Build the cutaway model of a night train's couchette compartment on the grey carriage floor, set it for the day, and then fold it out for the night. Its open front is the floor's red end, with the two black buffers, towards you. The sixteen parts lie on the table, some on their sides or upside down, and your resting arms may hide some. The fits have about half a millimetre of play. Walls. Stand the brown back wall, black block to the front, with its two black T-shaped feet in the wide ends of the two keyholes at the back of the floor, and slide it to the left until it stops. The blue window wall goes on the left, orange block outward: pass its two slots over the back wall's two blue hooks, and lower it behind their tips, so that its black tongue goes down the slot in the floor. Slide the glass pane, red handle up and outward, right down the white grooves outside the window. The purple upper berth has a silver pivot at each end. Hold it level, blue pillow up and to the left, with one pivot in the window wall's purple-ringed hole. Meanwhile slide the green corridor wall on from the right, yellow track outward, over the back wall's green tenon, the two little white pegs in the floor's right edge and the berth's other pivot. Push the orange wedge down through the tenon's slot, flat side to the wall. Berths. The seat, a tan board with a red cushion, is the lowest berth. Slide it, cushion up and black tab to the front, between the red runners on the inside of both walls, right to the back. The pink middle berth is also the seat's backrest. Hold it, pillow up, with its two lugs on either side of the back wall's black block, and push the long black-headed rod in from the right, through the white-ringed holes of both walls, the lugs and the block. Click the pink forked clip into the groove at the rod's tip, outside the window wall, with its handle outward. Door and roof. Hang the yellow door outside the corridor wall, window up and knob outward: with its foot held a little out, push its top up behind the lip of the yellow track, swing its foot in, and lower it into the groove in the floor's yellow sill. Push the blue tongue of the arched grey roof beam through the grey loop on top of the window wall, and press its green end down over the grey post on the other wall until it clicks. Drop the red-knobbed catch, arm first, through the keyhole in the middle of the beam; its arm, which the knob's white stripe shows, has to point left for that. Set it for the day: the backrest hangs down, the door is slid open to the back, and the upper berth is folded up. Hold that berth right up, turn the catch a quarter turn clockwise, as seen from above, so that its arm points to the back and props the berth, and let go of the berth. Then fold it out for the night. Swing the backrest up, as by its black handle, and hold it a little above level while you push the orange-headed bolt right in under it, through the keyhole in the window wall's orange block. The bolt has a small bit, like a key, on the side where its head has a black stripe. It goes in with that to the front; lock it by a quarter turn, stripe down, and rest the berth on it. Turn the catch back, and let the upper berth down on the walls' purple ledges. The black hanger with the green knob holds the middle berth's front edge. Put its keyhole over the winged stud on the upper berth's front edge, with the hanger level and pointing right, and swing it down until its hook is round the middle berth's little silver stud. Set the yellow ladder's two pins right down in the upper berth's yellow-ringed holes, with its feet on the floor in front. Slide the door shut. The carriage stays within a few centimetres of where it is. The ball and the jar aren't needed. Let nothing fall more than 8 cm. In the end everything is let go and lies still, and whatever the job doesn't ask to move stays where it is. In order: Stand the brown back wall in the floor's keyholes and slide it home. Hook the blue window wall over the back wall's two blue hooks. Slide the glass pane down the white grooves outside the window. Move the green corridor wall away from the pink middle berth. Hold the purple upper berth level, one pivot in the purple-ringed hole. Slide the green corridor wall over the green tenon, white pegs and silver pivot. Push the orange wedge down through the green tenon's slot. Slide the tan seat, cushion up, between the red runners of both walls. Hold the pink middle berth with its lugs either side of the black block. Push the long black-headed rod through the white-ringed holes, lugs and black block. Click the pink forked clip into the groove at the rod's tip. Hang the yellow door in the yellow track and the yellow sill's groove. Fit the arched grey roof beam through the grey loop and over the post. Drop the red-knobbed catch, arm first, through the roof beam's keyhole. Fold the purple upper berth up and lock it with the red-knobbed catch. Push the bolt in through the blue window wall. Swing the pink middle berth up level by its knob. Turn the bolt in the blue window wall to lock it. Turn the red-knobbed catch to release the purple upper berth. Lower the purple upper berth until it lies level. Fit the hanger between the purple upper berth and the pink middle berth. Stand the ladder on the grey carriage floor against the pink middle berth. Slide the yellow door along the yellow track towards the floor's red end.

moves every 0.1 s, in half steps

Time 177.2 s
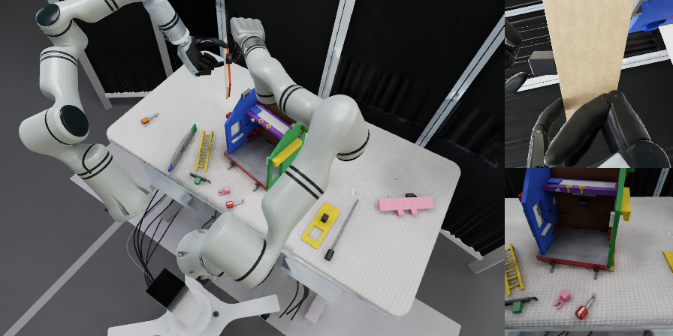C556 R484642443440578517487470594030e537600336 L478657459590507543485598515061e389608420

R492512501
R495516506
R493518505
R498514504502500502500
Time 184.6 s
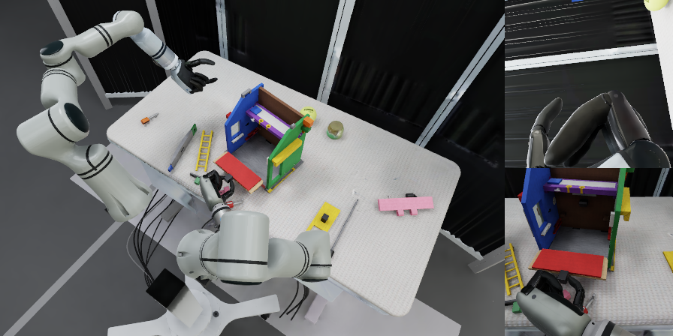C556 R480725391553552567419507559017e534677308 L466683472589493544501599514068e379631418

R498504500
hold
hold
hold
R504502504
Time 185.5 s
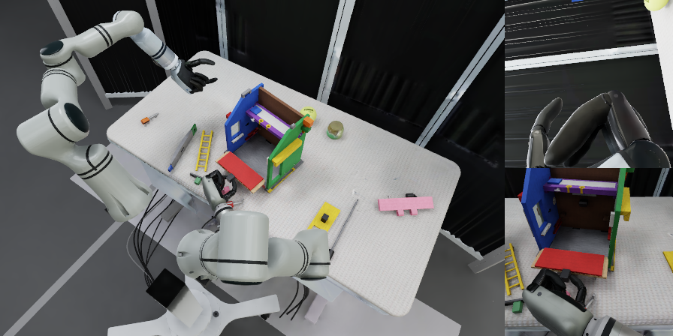C556 R481726392553551568419505559017e534677309 L466683472589493544501599514068e379631418

R503498506
R503498506
R505498507
R505500507
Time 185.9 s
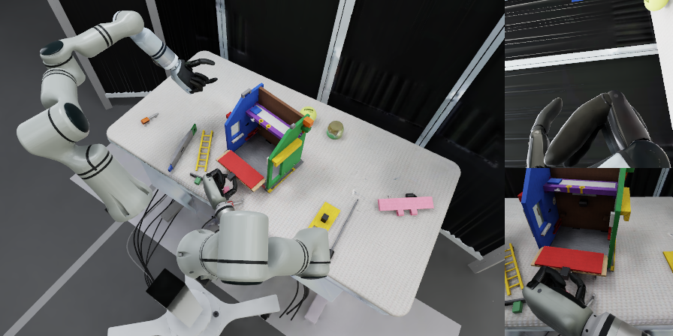C556 R482725393553551568419505559017e534676310 L466683472589493544501599514068e379631418

R509502509
R511502509
R511500509
R509500511
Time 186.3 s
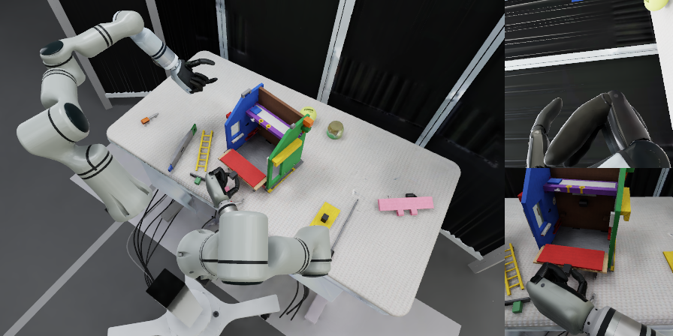C556 R484726395553551568419505559017e535676311 L466683472589493544501599514068e379631418

R509500511
R511500511
R511502511
R511502509
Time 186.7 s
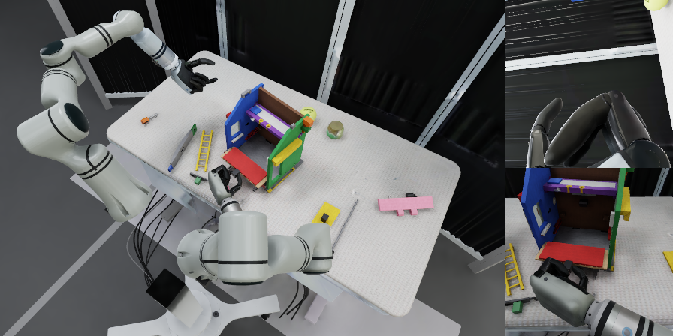C556 R486726397553551568420505559017e535675312 L466683472589493544501599514068e379631418

R509500509
R509500511
R509500511
R509500509
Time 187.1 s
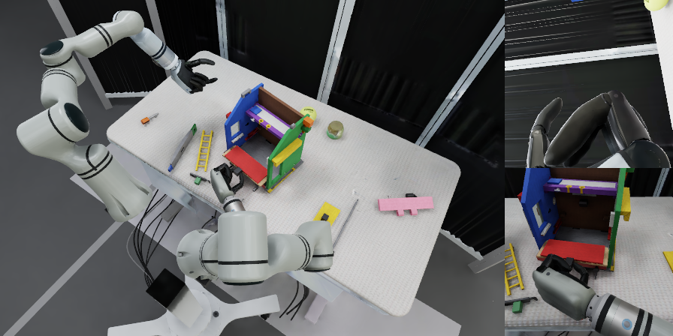C556 R488726399553551568419505559017e536674313 L466683472589493544501599514068e379631418

R511500509
R511500511
R509500511
R509500511
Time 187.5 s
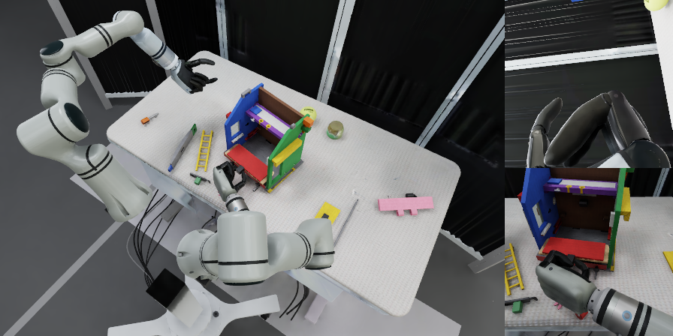C556 R489726400553551568419505559017e536673314 L466683472589493544501599514068e379631418

R509500509
R511500509
R511500511
R511500511
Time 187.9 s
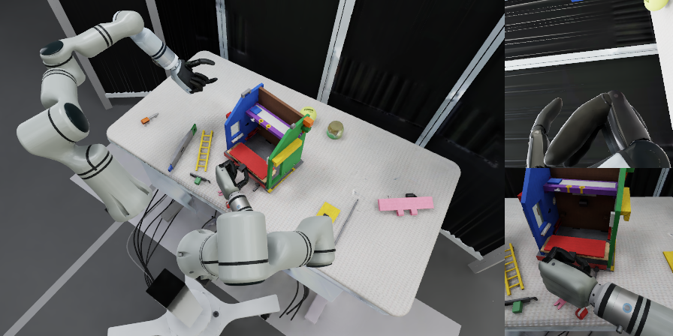C556 R491726402553551568419505559017e536672315 L466683472589493544501599514068e379631418

R509500511
R509500511
R509500511
R511500509
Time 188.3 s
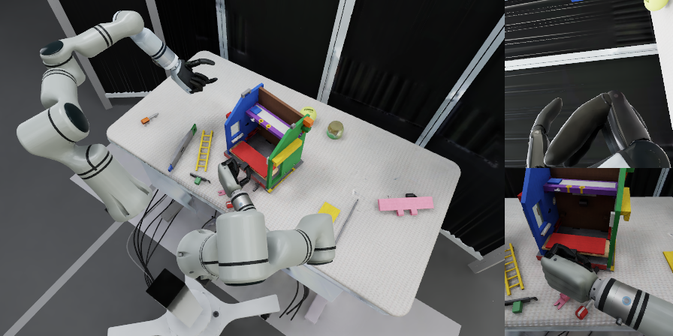C556 R493726404553551568419505559017e537672317 L466683472589493544501599514068e379631418

R511500509
R511500511
R509500511
R507500509
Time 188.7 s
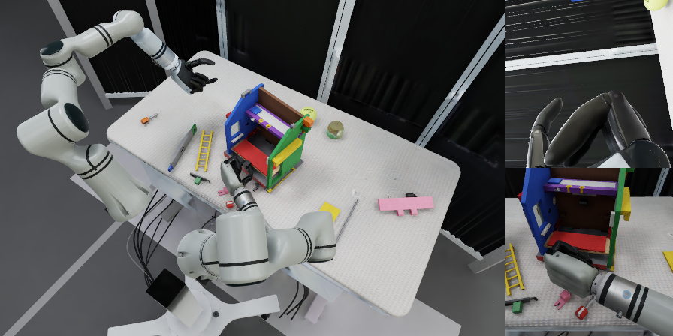C556 R495726406553551568419505559017e537671318 L466683472589493544501599514068e379631418

R507500507
R507498507
R505498507
R505500507
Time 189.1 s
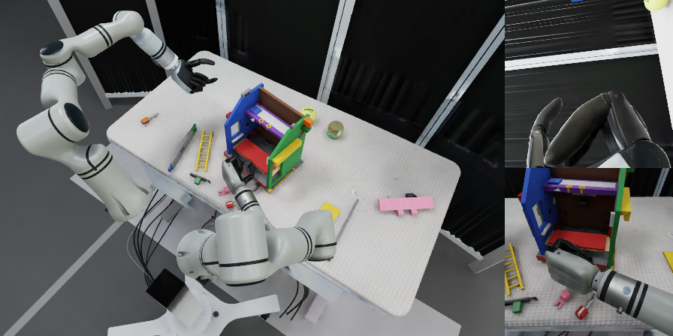C556 R496726407553551568419505559017e537671318 L466683472589493544501599514068e379631418

R505500507
R505500507
R505500507
R505500507
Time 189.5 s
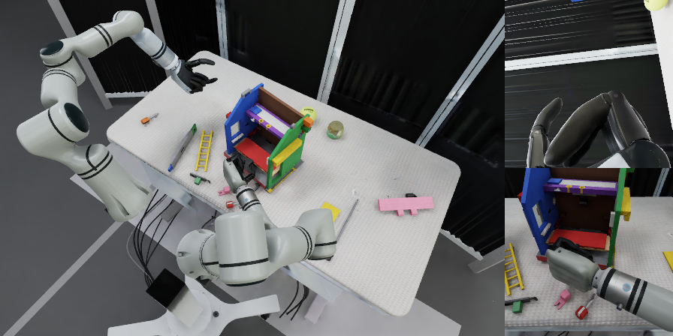C556 R496727408553551568419505559017e537670319 L466683472589493544501599514069e379631418

R505498507
R507498507
R507500507
R507500507
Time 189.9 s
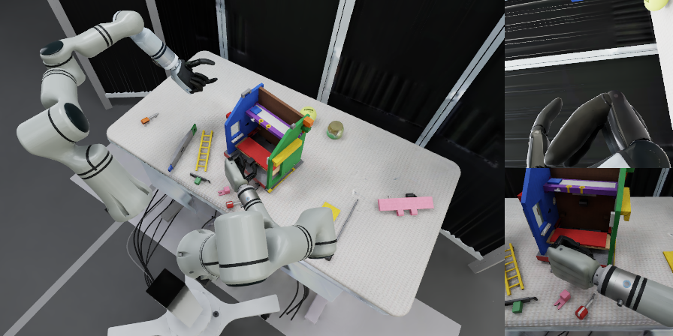C556 R498727409553551568419505559017e537670319 L466683472589493544501599514069e379631418

R505498507
R505498507
R507500507
R509500509
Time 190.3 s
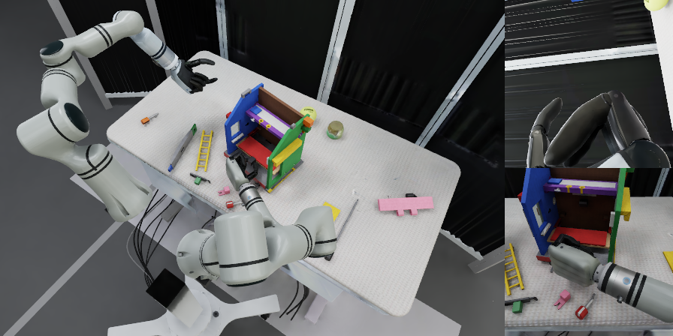C556 R499727410553551568419505559017e537669320 L466683472589493544501599514069e379631418

R509498511
R511498511
R511500511
R511500511
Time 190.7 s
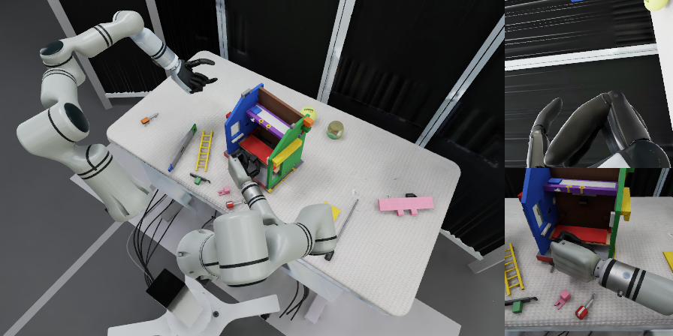C556 R500727412553551568419505559017e537669321 L466683472589493544501599514069e379631418

R511498511
R509498509
R511498511
R511498511
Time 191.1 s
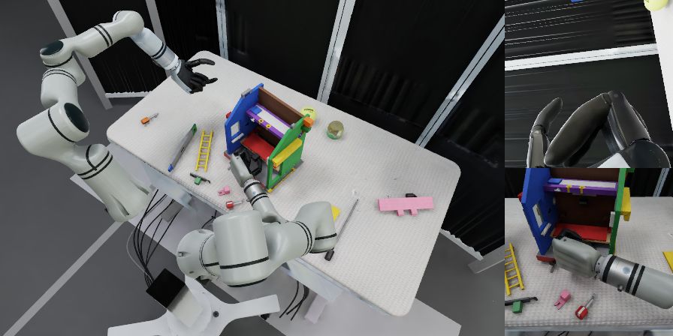C556 R502727414553551568419505559017e537668322 L466683472589493544501599514069e379631418

R511498511
R511498511
R511498511
R511498511
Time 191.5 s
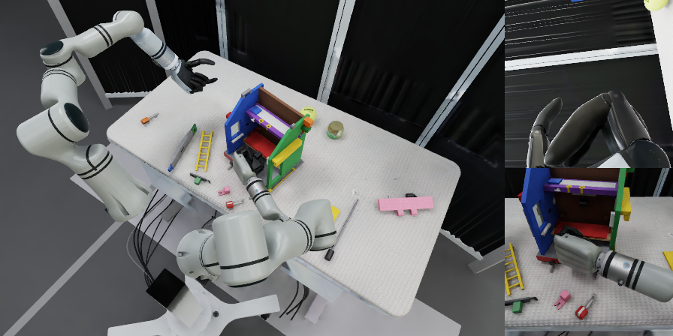C556 R504727416553551568419505559017e537668323 L466683472589493544501599514069e379631418

R511498511
R511498511
R511498511
R509498511
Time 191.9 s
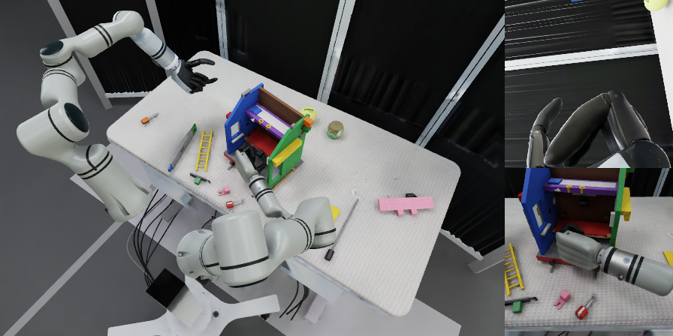C556 R506726418553551568419505559017e536667324 L466683472589493544501599514069e379631418

R509498511
R507498509
R505498507
R500500500
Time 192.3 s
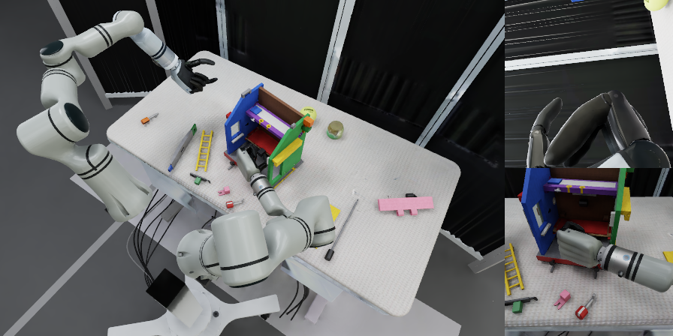C556 R507726419553551568419505559017e536667325 L466683472589493544501599514069e379631418

hold
hold
hold
hold
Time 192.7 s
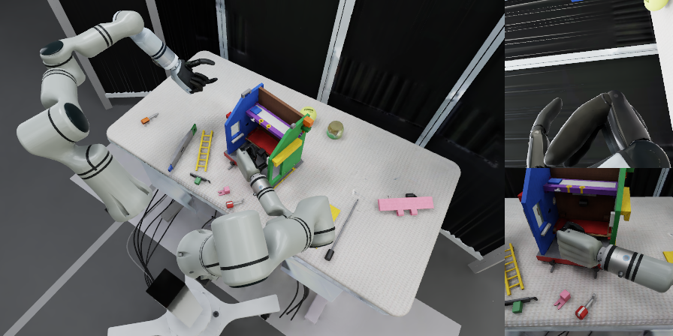C556 R507726419553551568419505559017e536667325 L466683472589493544501599514069e379631418

R500500500500500500520
R500500502500500500520
R500500502500500500515
R500500500500500500505
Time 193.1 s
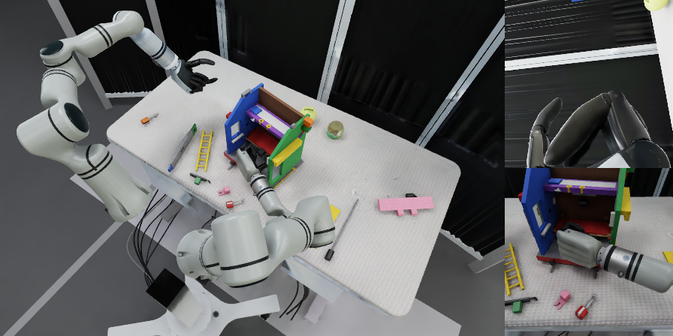C556 R507726419553551568419505559025e536667325 L466683472589493544501599514069e379631418

hold
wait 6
R498490500
R496480498
R495458491500500504500
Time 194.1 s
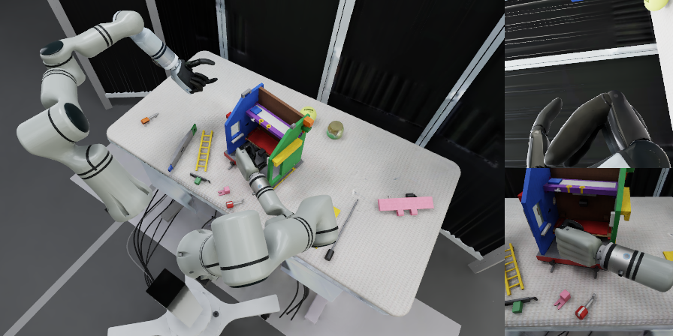C556 R505722418552551569419504558025e539664324 L466683472589493544501599514069e379631418

R491442487501502506500
R488422479503504512500
R483414470504506519500
R481404464508508523540
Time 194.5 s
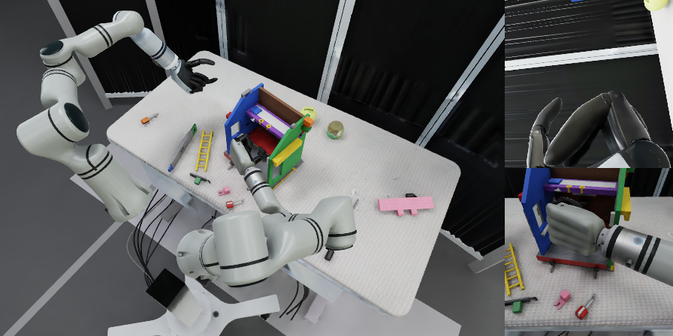C556 R501706413549553569420495560034e546659320 L466683472589493544501599514069e379631418

R480400462508510525540
R488406459507510529535
R496418455509508531519
R515436447509506533510
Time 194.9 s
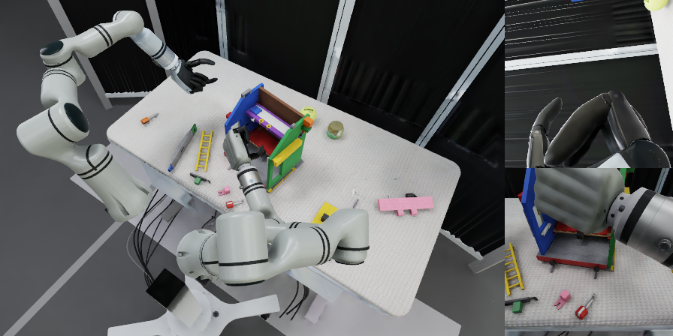C556 R499688404540559570427475564074e550657311 L466683472589493544501599514069e379631418

R524448442509504535505
R544470446507508531500
R553482451507508529500
R546490464504506520500
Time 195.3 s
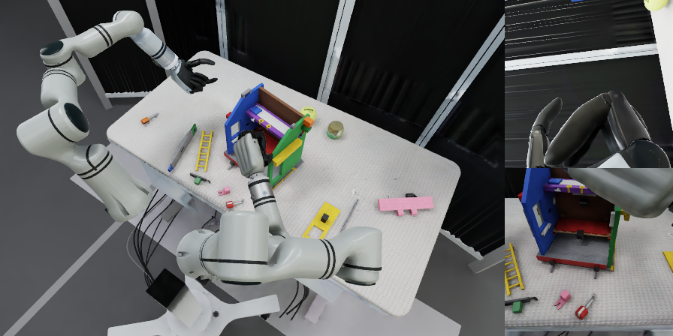C556 R507682394529564571438456565075e553655301 L466683472589493544501599514069e379631418

R549496471504508517500
R559502470504510519500
R569506469504512519500
R544502480503508510500
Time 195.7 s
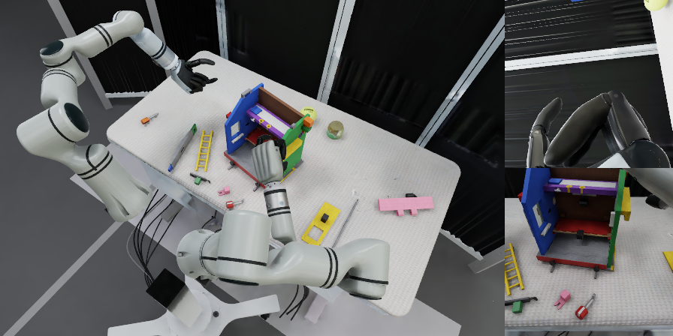C556 R518683388525566571449447567075e554653294 L466683472589493544501599514069e379631418

R542502480503506510500
R555504473502508518500
R571506469502512518500
R546504481503508512500
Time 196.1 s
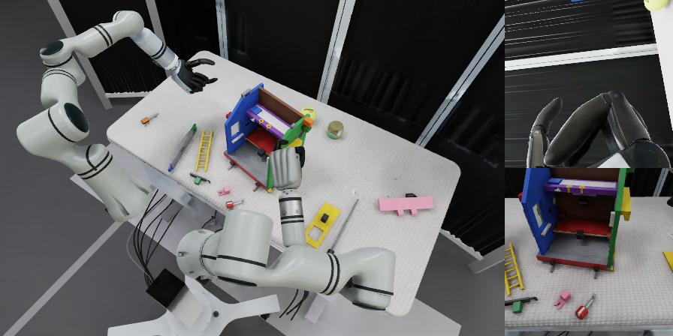C556 R529683384521567571459440569075e555651289 L466683472589493544501599514069e379631418

R544508480503508512500
R557512478502510520500
R563512476502514518500
R562518478504518520500
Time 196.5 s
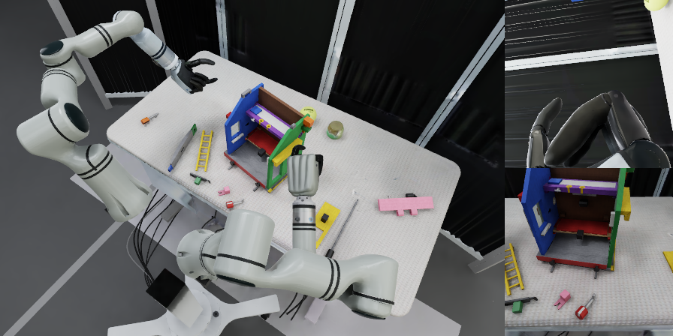C556 R539686379517569571473434570075e554652286 L466683472589493544501599514069e379631418

R564526480503520526500
R546520486502516518500
R545520488502516518500
R554528487503520526500
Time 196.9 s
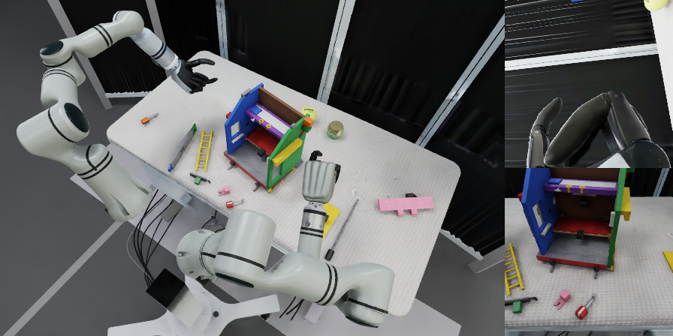C556 R550691377514570570493430571075e552655283 L466683472589493544501599514069e379631418

R543522488502516518500
R541522488502516518500
R554528485503520526500
R543522488502516520500
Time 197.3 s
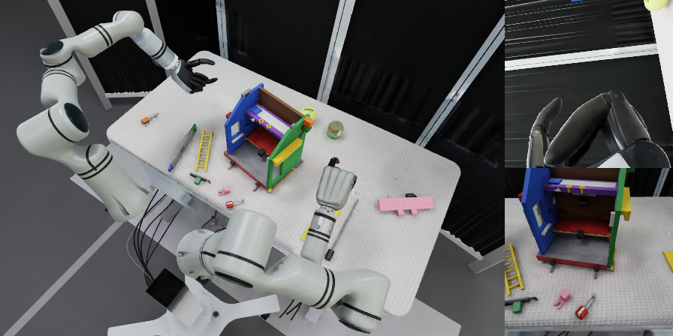C556 R559695374511570570513429569075e550658281 L466683472589493544501599514069e379631418

R543522488502516518500
R554528487503520526500
R541524488500516518500
R541524488500516518500
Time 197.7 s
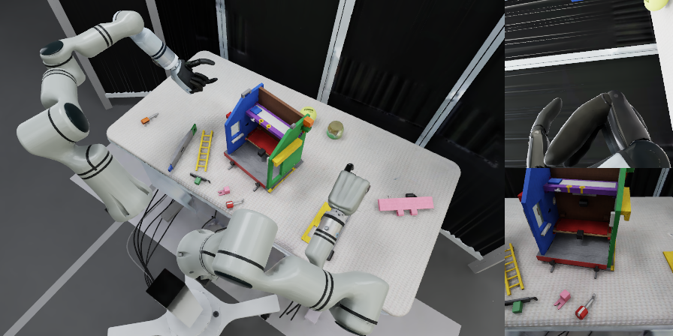C556 R568700372509571570531431565075e549659281 L466683472589493544501599514069e379631418

R554530487503520526500
R543524488502516518500
R539524488500514518500
R552530487501518528500
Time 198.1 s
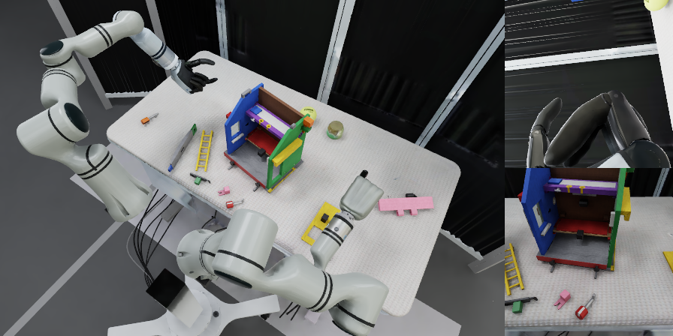C556 R577705370505571571549436560075e548660280 L466683472589493544501599514069e379631418

R543522488502516520500
R541520488502516518500
R554530485503520526500
R541524488500514518500
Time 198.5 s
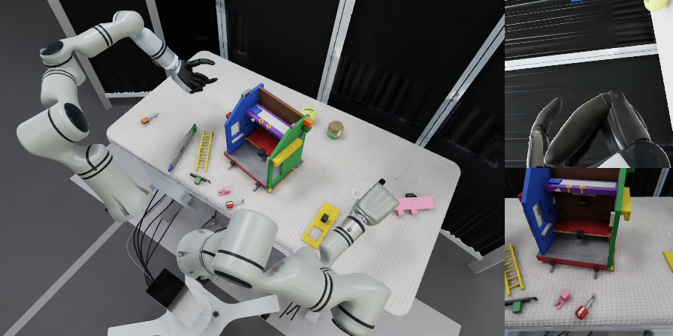C556 R588710367503570571567445551075e549660280 L466683472589493544501599514069e379631418

R543522488500514518500
R554528487503520526500
R543520488502516518500
R541520492502514518500
